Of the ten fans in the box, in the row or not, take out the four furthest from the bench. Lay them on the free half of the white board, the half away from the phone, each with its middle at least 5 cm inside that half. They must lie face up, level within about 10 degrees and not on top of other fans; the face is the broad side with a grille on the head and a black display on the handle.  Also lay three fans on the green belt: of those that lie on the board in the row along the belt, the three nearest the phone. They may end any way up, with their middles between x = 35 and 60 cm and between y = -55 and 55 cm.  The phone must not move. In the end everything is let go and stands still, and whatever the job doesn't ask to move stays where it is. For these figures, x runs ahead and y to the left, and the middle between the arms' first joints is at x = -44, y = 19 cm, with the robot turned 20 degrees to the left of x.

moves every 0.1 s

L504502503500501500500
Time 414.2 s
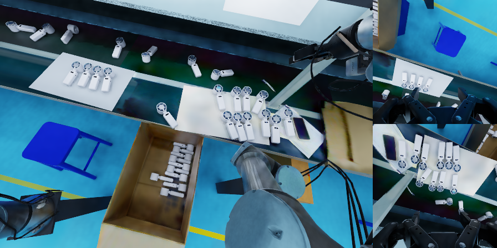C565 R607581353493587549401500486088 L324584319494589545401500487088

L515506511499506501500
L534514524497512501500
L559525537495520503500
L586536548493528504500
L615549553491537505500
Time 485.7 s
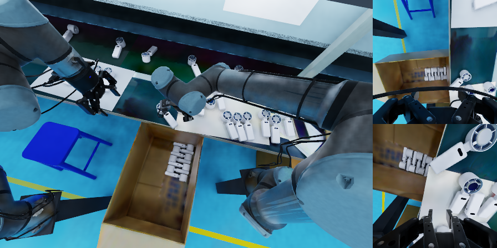C565 R515661334539592505494497600034 L438617322525597493530500595087

R442575429498511500500
R443583415498513498500
R448588404499514497500
R461570421499511497500
R465575411499512496500
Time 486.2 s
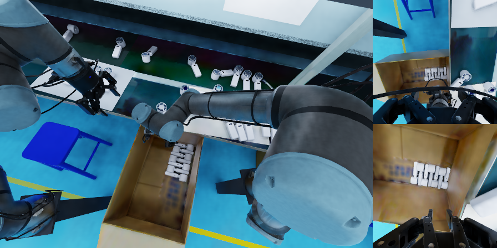C565 R498685310541591499507498600034 L438617322525597492530500595087

R472575407500512495500
R478577402500513494500
R484573405500512494500
R491563417501510494500
R496547437501508495500
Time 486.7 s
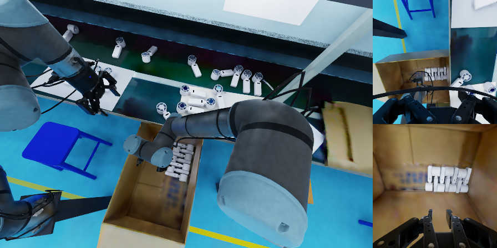C565 R491706283545589494518498598034 L438617322525597492530500595087

R499531458501505496500
R501518475500503498500
R501510487
R501505493
R501503496
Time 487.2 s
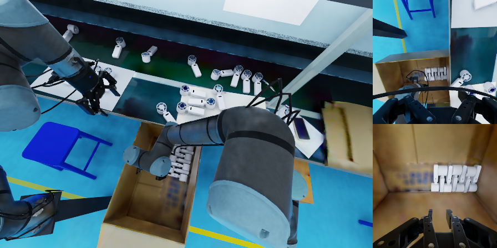C565 R491712275547588493521497598034 L438617322525597492530500595087

R501502497
R501502498
hold
hold
hold
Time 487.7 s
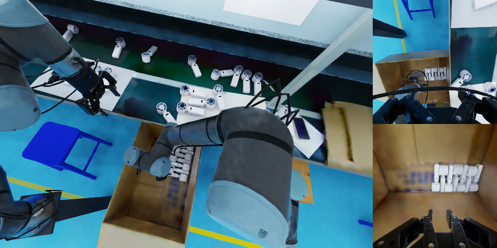C565 R491713275547588492522497598034 L438617322525597492530500595087

hold
R498511502
R493542504
R490584506
R491625506
R494610505
R502626502
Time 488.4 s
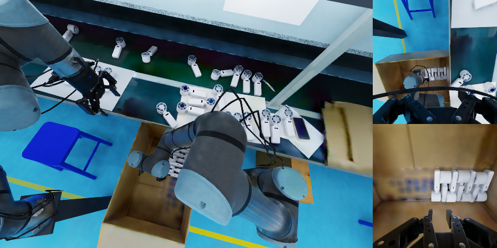C565 R489737276547588492522497598034 L438617322525597492530500595087

R510625499
R513610498
R512581498
R508551499
R505527500
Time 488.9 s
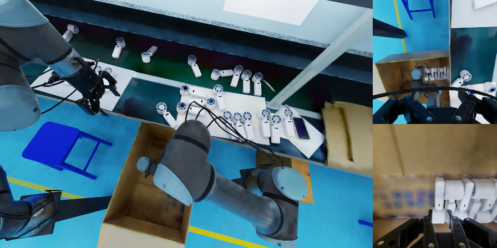C565 R492765275547588492522497598034 L438617322525597492530500595087

R502513501
R500506501
R499502501
hold
hold
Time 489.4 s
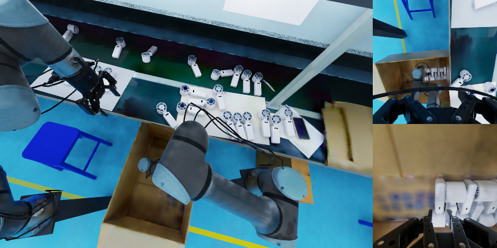C565 R492768275547588492522497598034 L438617322525597492530500595087

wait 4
R501500500
R501501500
R501502500
R501503500
R502504500
R502505500
R503505500
R503505500500501500500
R503505500
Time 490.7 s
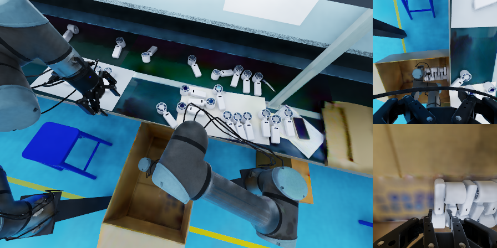C565 R493769275547588492522497598034 L438617322525597492530500595087

R503505500
R503505499
R503505499
R503505499
R503505499
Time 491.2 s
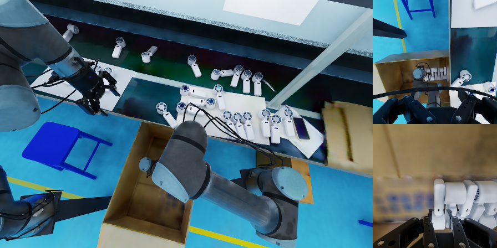C565 R493770275547588492522497597034 L438617322525597492530500595087

R503505499
R503505499
R503505498
R503505498
R503505498
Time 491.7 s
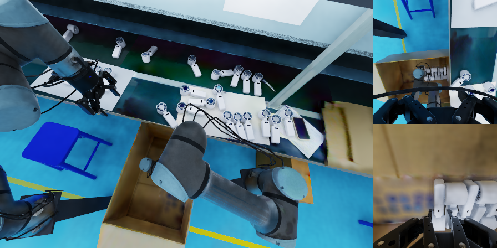C565 R494771275547588492522497597034 L438617322525597492530500595087

R503504498
R503504499
R503504499
R504504499
R504505499
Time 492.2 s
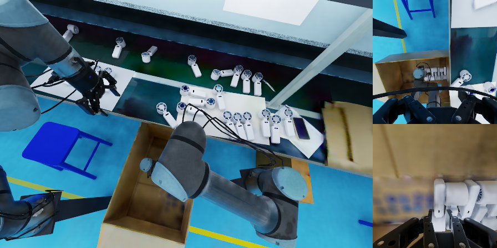C565 R494772275547588492522497597034 L438617322525597492530500595087

R504505498
R504505498
R504505498
R503505498
R503505498
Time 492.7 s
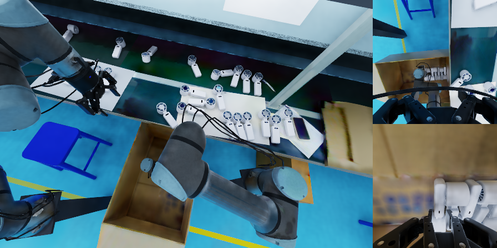C565 R495773275547588492523497597034 L438617322525597492530500595087

R503505498
R503505499
R503504499
R503504498
R503504498
